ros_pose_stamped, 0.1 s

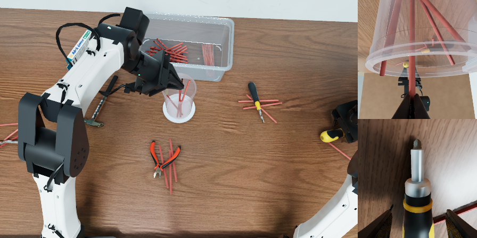R 344 -452 32, 0 0 -100, -94 -34 0, 50. L 402 11 160, -5 -74 -67, 100 -7 0, 4. Camera 1 -2 858, 40 1 -91, 4 -100 0
right_pose: {position: {x: 0.3439, y: -0.4517, z: 0.0324}, orientation: {x: -0.819, y: 0.574, z: 0.000, w: 0.000}}
right_gripper: {position: 0.0502}
left_pose: {position: {x: 0.4025, y: 0.0111, z: 0.1598}, orientation: {x: 0.667, y: 0.625, z: -0.297, w: 0.277}}
left_gripper: {position: 0.0035}

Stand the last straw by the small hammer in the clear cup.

right_pose: {position: {x: 0.3431, y: -0.4486, z: 0.0254}, orientation: {x: -0.819, y: 0.573, z: 0.010, w: 0.004}}
right_gripper: {position: 0.0507}
left_pose: {position: {x: 0.3958, y: 0.0141, z: 0.1436}, orientation: {x: 0.664, y: 0.629, z: -0.303, w: 0.267}}
left_gripper: {position: 0.0000}
